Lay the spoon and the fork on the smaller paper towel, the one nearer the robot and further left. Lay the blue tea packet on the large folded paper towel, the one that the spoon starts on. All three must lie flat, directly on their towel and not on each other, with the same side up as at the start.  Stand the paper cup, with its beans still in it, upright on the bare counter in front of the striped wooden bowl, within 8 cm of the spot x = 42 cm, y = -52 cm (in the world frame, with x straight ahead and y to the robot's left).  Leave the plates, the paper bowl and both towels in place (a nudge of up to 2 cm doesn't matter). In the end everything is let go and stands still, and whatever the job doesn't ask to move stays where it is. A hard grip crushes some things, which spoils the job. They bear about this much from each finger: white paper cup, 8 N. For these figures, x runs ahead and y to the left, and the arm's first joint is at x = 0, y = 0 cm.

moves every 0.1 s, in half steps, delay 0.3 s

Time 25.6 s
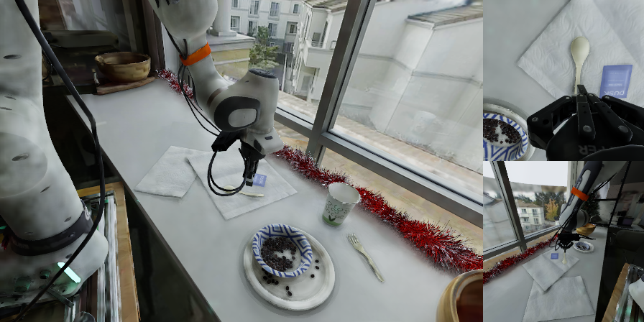C536 R514627393500600502525498597000e445478351

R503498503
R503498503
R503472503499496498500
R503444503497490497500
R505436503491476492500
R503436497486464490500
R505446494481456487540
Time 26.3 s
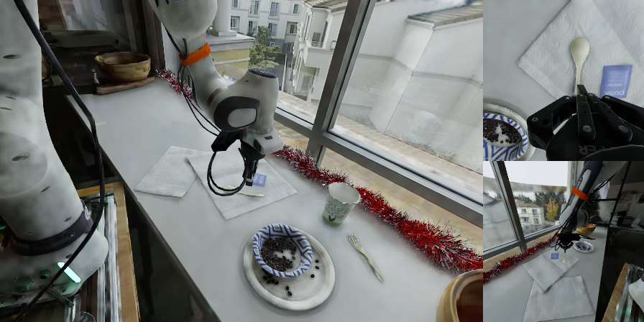C536 R515624394502600502522498597000e443477350

R505458490478454488540
R509466489476452489540
R515470489474452489540
R524474491472450492540
R531476493472450492540
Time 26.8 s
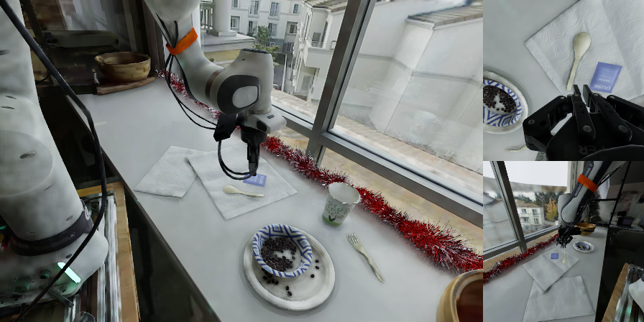C536 R516616395510599495499505600023e439474347

R540480494470448492540
R544484495469448493536
R549490496467448493527
R551496497467448493517
R554504498465450496508
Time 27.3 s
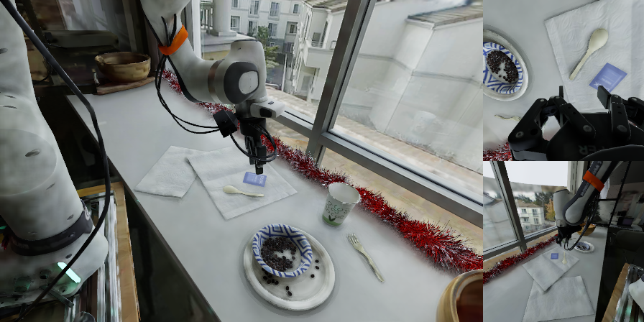C536 R520611394520597484468522592075e437474347

R554510500463450497500
R555514502461450497500
R557514503460450498500
R557516503460452498500
R557516503458452500500
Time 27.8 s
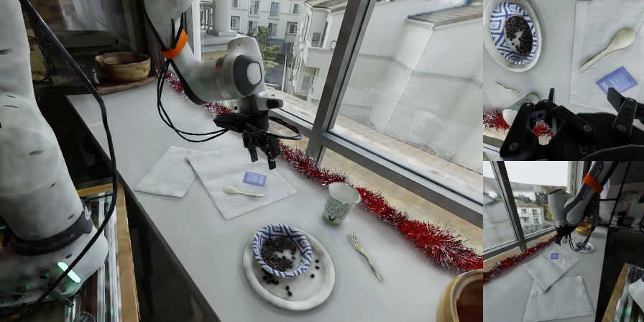C536 R525610394529593475446537576088e439475350

R557516503458454500500
R557516503456454501500
R558516505456454501500
R558516505457456503500
R558516505455456503500
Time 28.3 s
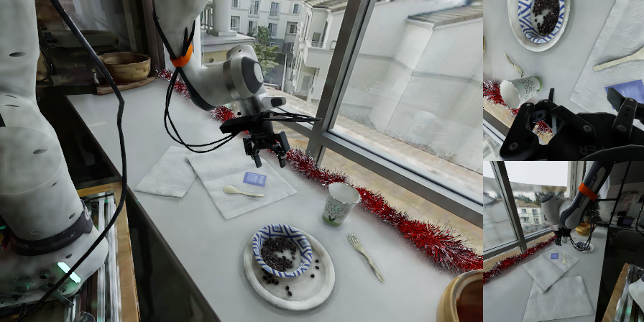C536 R532612394537586465429551548088e442478356

R560516505453456504500
R558516505453458504500
R559516507454458506500
R559516507452460506500
R558516505452462506500
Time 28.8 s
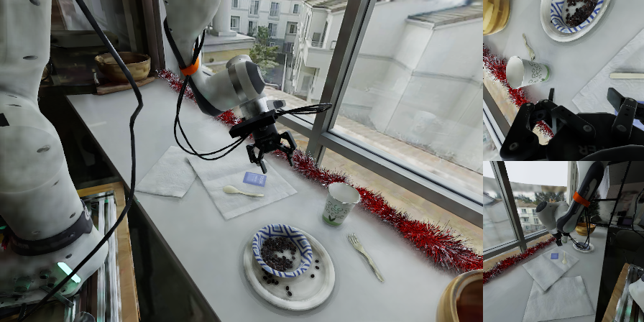C536 R538614394546577456419557515088e446483362

R558516505450462507500
R558518505450462507500
R557518503449464509500
R556518504449466509500
R555518502449468509500
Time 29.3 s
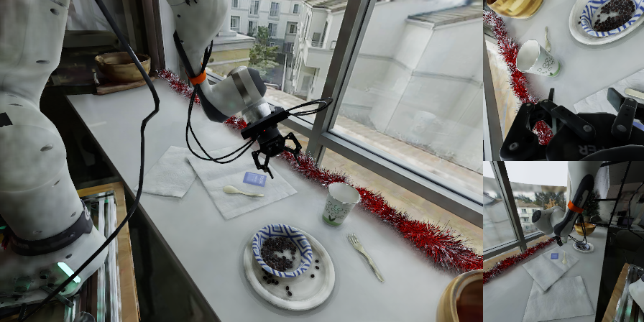C536 R545616393553567448416552482088e450488368

R555520502447468510500
R555520502447468512500
R554520500447470512500
R552520501445472512500
R552520499445472512500
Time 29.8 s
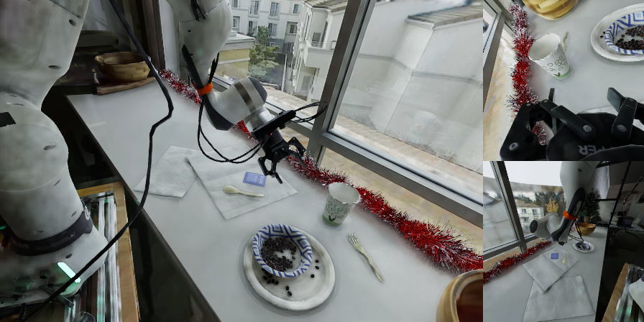C536 R552618391559554440420534451088e453496375

R551524497445474512500
R551524495447476512500
R543522497459482508500
R539520498472488504500
R535516500482492501500
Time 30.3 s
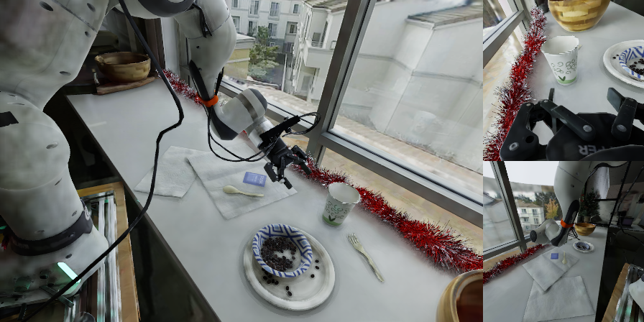C536 R557621389564541435426510433088e456503380

R534514500486494502500
R531512499488494502500
R530514497490494501500
R530518497490494501500
R527518498492494500500
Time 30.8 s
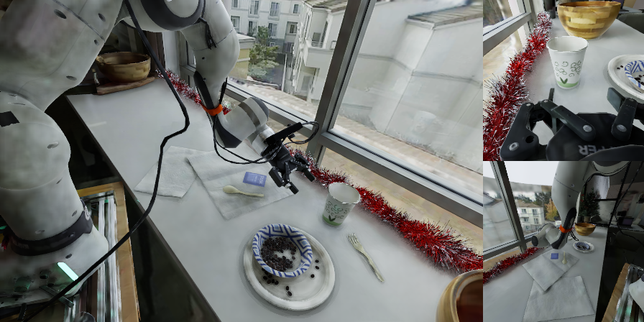C536 R560623387565537434428503431088e457507382

R523516501492494500500
R520514504494496500500
R519512507496496501500
R519510507496496501500
R519510507496496501500
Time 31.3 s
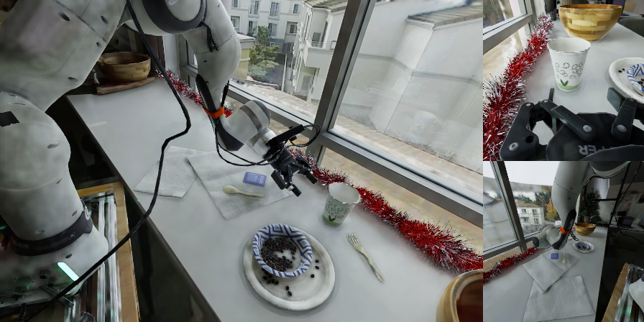C536 R562624386565535433428501430088e458509383

R516512505
R511510503
R505508503
R501504504
hold
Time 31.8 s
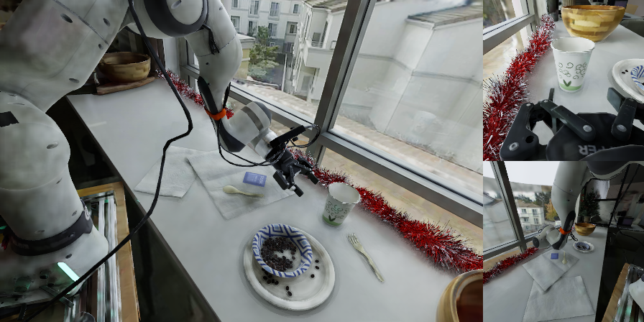C536 R564625386566534434429500429088e459510383

R497498503
R496498501
R496498499
R497498497
R497496497
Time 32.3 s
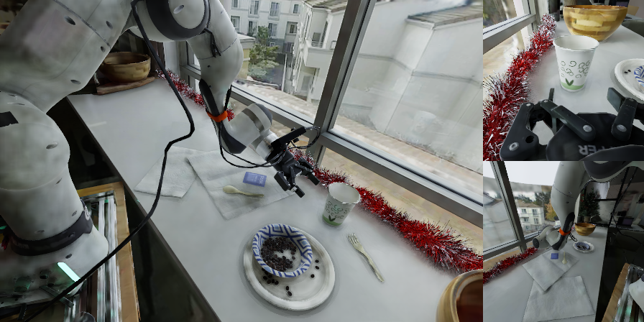C536 R565625387567534434430500429088e460511383

R497496497
R498496499
R498496499
R498496499
R510500491
R521504481
R537510470
R549516462
R557520462
R563522460
R564522462
R562522464
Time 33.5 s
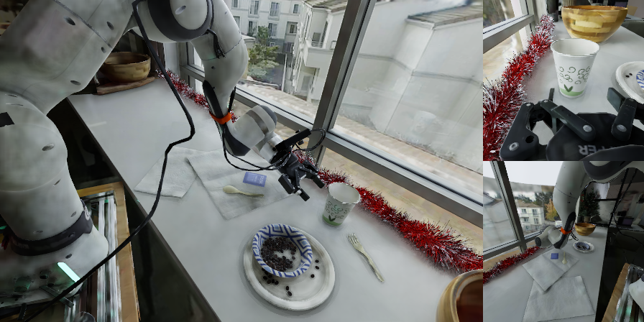C536 R569625381566535433429500430088e462512381

R557520468
R553518474
R543516483
R536514489
R527512498499496498493
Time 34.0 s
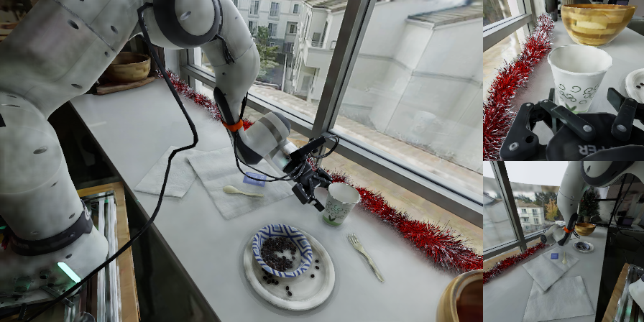C536 R578626372565535433428500430088e466513378

R520510502499496498493
R514506506500496500495
R514504506
R512498507
R512492505
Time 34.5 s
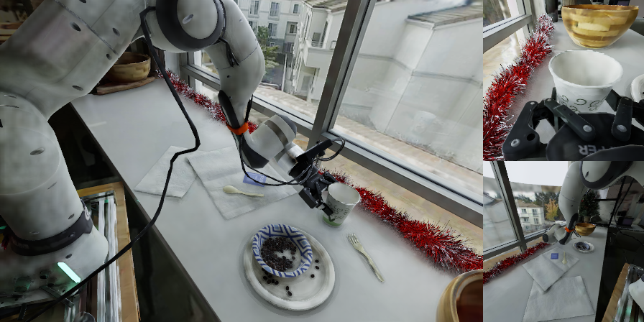C536 R581626370566535433429500430081e468514377

R511486503
R509482503
R507478504
R505474503
R502468501
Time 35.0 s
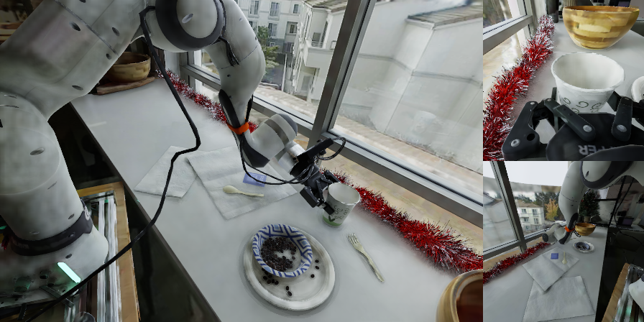C536 R582624371566534433429500430081e468513376

R500462500
R497452497
R495442497
R493436496
R491434497
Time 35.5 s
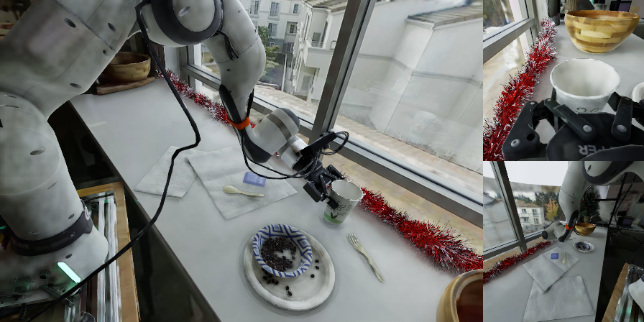C536 R583619371566534434429500429081e467510375

R490442495
R488452495
R488470493
R488486495
R488494495
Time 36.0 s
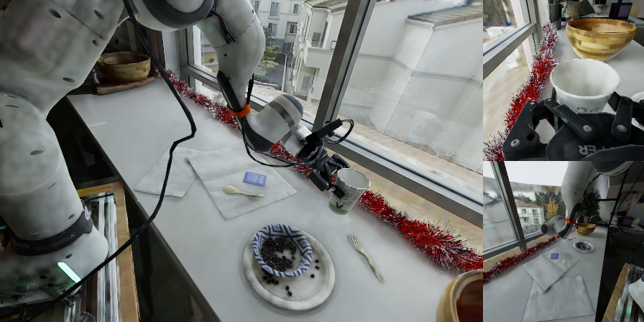C536 R584608372567535434430500429081e464504373

R489498497
R491498497
R493496498
R493496498
R494498500
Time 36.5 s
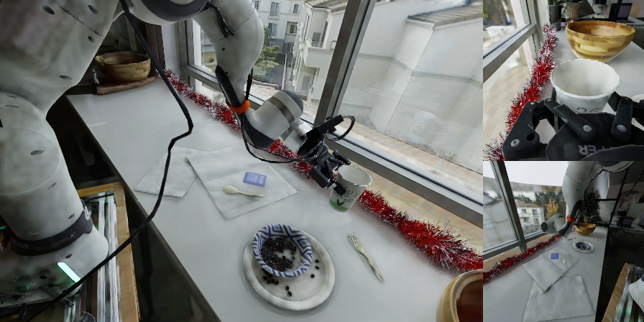C536 R583606371567535434430500429081e463502372

R496500499
hold
hold
hold
hold
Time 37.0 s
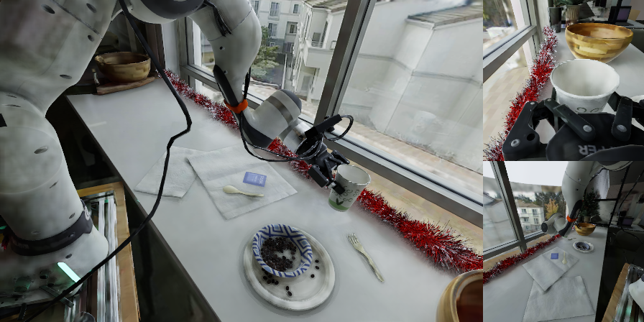C536 R583606371567534434430499429081e462502373

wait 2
R499502482
R495502464
R490502434500504500500
R487498416500506500500
R491498430
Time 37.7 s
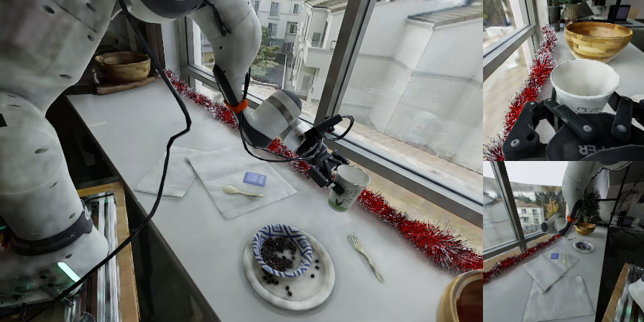C536 R582606369566535434429499429081e462501372

R490496428503504497500
R489494424505504494500
R487496416505506494500
R487496408503506495500
R486496406503506495500
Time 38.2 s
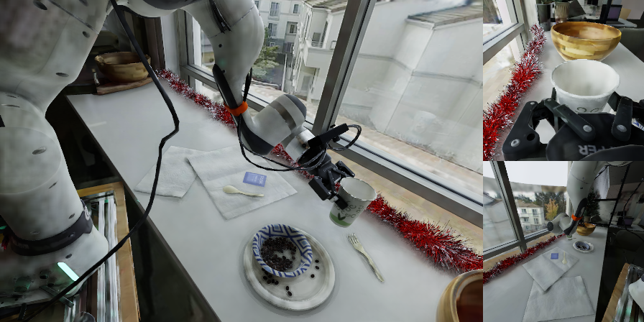C536 R579606353561536429425497434081e462498368

R488494405503506495500
R492494431503504495500
R492494433503504495500
R491494430503504495500
R489496417503506495500
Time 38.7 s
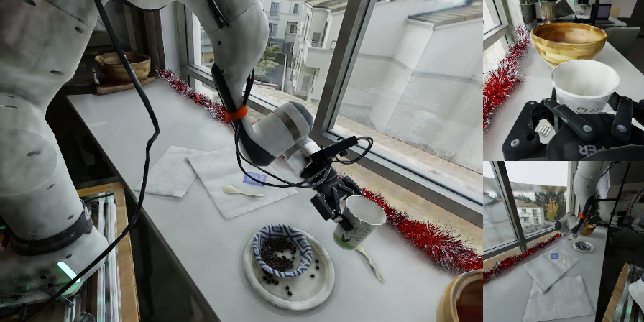C536 R577606337557536426421497438081e462495364

R494496433503504495500
R494496431503504495500
R494494426503504495500
R491494417500504494500
R495494435500502494500
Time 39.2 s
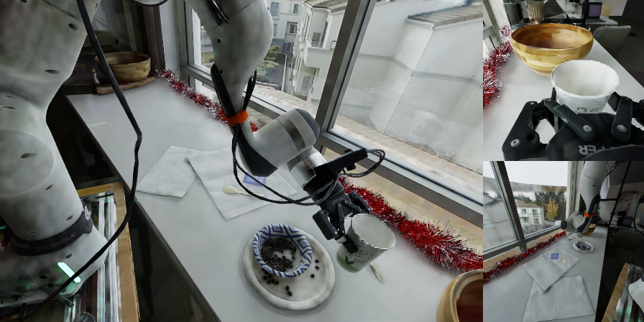C536 R574606322552537423418497443081e463493359

R494496431500504494500
R495496428502504493500
R494494418502506493500
R499494434501502496500
R497494430501504496500
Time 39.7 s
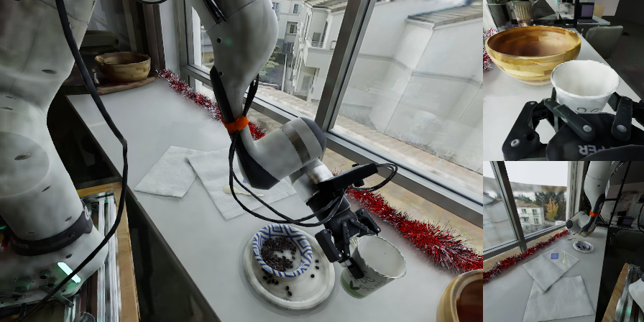C536 R571606307548536420415497448081e464492355

R496494426500504494500
R493494416500504494500
R497496434500502494500
R497496430500504494500
R498496425500504494500
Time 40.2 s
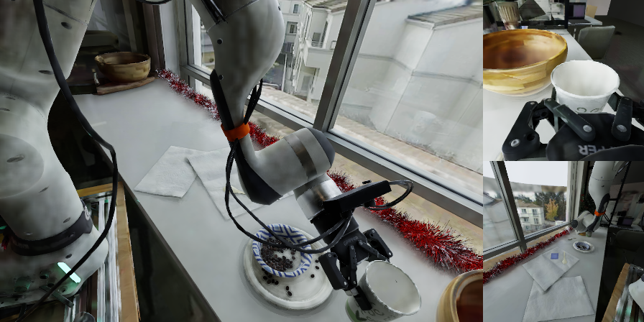C536 R569606294544536418412497452081e465491352

R497494415500504494500
R500496431498502494500
R499498427498502494500
R500500425498502494500
R499502415498500494500
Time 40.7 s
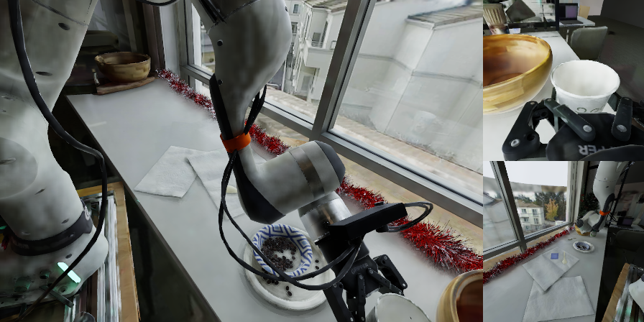C536 R566605278540536416410498457081e467491347

R502504430
R502522430
R504538432498498494500
R506548431498496494500
R510562445498496494500
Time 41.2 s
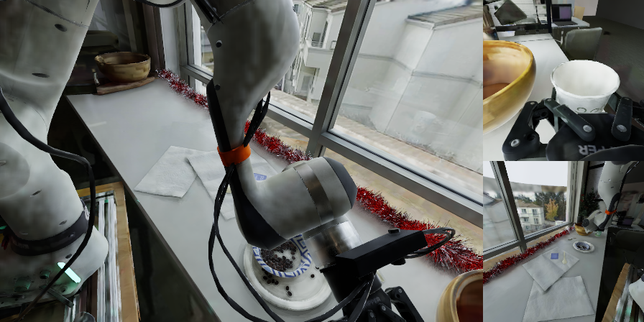C536 R563605264538536415409498459081e469492343

R520564463498496494500
R527562477496494495500
R530556489496494495500
R532550494496494495500
R530544495498494494500
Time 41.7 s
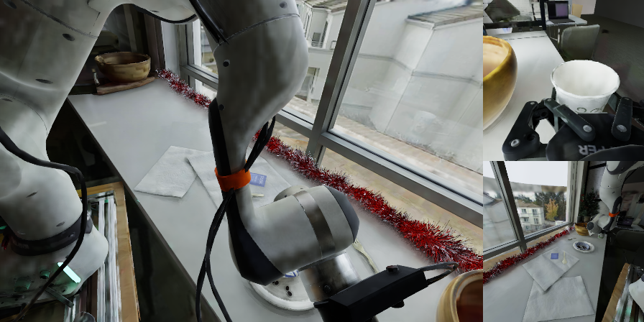C536 R560614256537536414408498460081e473497341

R528538496499494496500
R528534496501494496500
R526534496501496496500
R526528496500496494500
R524528497500496494500
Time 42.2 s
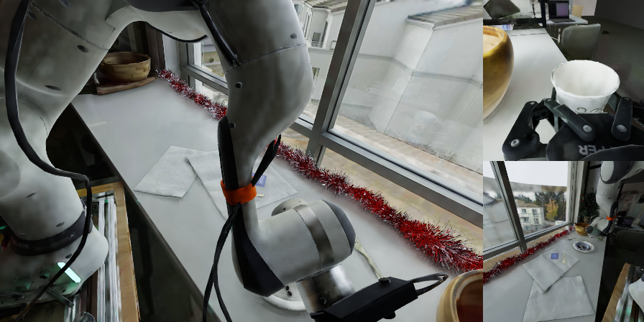C536 R560619256537535414409498459081e477501343

R524528495498496494500
R524524495499496496500
R524520495499496496500
R522516496501496496500
R522516497501496496500
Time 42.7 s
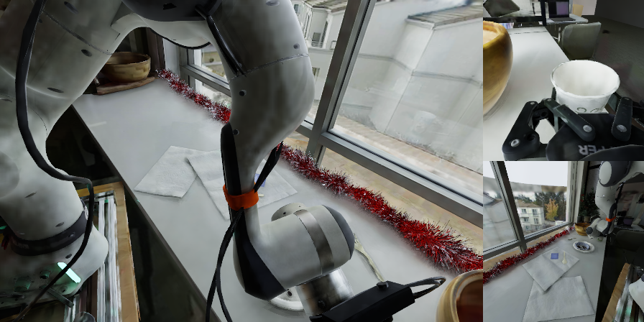C536 R561622256537535414409498459081e478503343

R520516498501496496500
R518516499499496496500
R512514498
R508508500
R504500501
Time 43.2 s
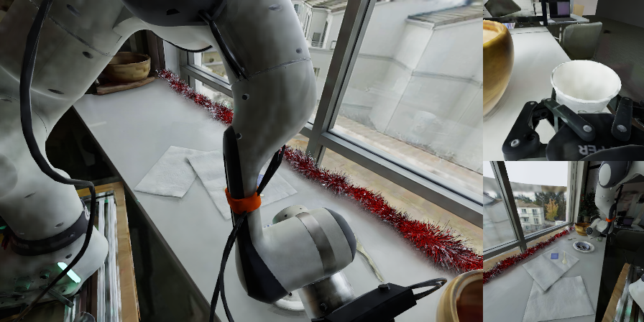C536 R563623256539535415409499458081e479504342

R502494499
R500492500
R498492499
R496492499
R496494499
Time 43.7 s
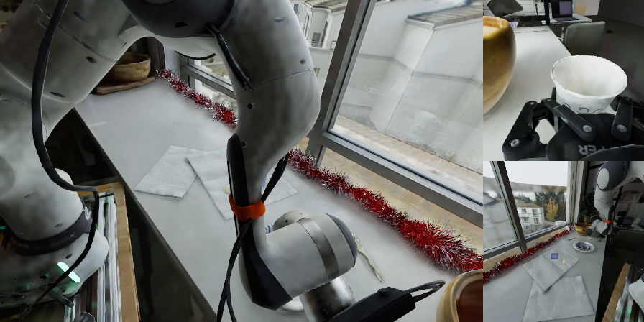C536 R564625256540535415410500457081e481506342

R496494501
R495498504500500500507
R494502508500500500507
R489502518500500500505
R482502529
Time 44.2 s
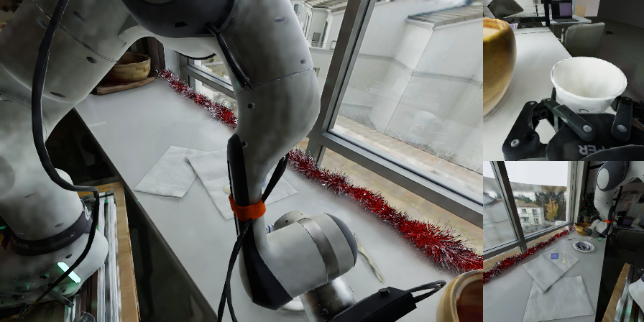C536 R564624255540534415410500457085e481506342

R472500546
R464498559
R454488575
R448478583
R451476567
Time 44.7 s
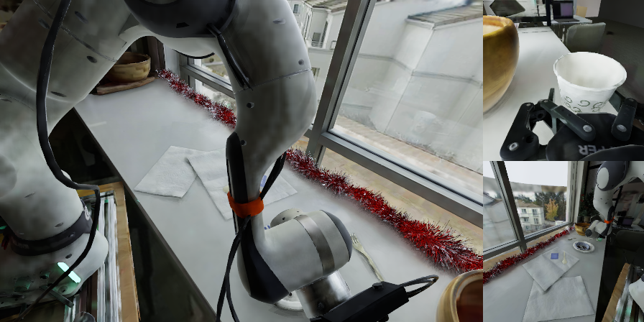C536 R563625260541534415410499456088e480506344

R453454558502506501500
R452434548502506501500
R453424539503506503500
R456420534504506505500
R461440522502506508500
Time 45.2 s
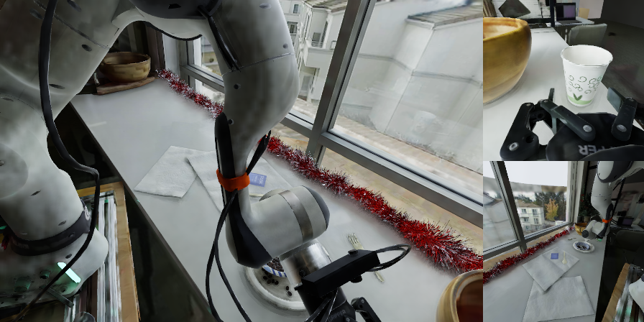C536 R559621273543532416411501455088e474500348

R466462510502506508500
R469482501500506508500
R472494498500506508500
R476498497500506508500
R480498498500504508500
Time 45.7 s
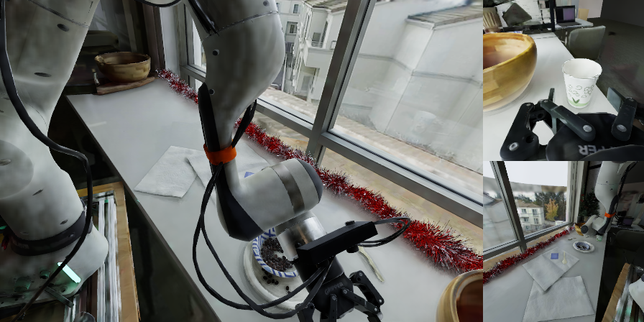C536 R556611277543533416411503455088e467491347

R485496498500502506500
R490496501
R494498502
hold
hold
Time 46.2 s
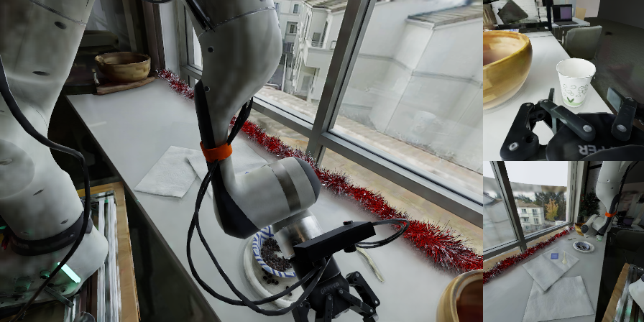C536 R554611277540534415410500457088e466490347

hold
hold
hold
hold
hold
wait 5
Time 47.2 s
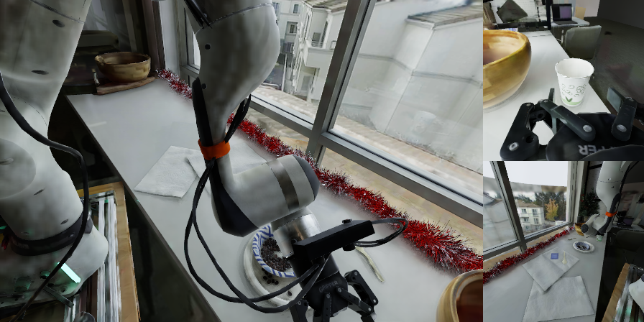C536 R553611277540535415410499457088e465489347

R496498526508504498500
R487498554515508495500
R483494574527516492500
R478492584535522491500
R473490583539526492500
R471488578541528492500
R470488572542532493500
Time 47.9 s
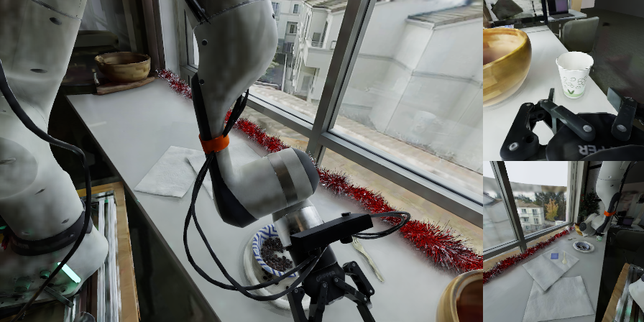C536 R552612287534544417406509466088e462487347

R467490571542534493500
R467492571541536496500
R469494570539536497500
R471494569537538497500
R475494568535540498500
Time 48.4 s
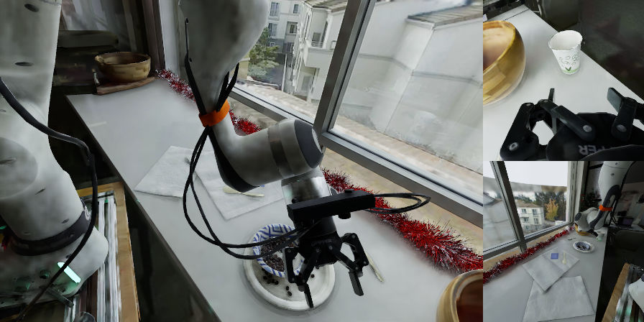C536 R548611300522562425403519488088e456482344

R477494568531542499500
R476494566528542502500
R474494564525544505500
R472496565523546508500
R472496567519546509500
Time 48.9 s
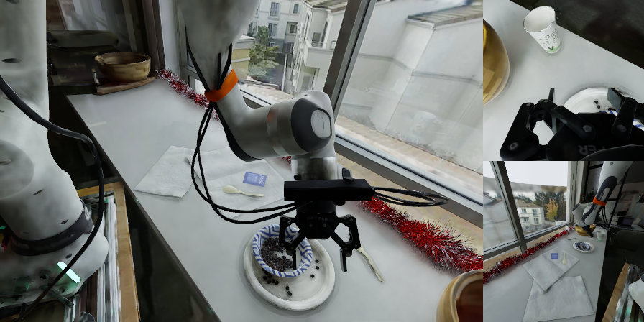C536 R544610314507579439404522518088e453479342

R472498567520548511500
R473500569517548514500
R475504568515550514500
R477510568513552515500
R477516570512554517500
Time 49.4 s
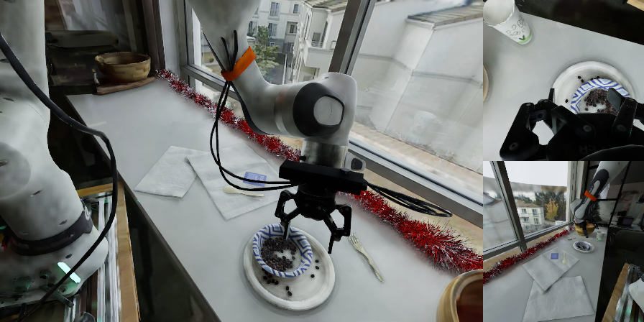C536 R539609328487589456415513550088e453480342

R477518570508556519462
R478518572506556521462
R478518573503554524465
R477518574504554526476
R479518575500554527486
